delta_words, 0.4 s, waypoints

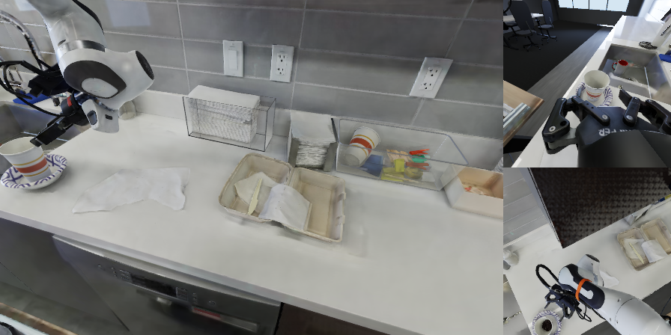R -535 345 555, -86 50 -11, -12 0 99, 88. Camera 667, 2 62 78, 100 -3 0

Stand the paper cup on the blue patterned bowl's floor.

R left 2 down 1 away 1 tipaway 0 close 1
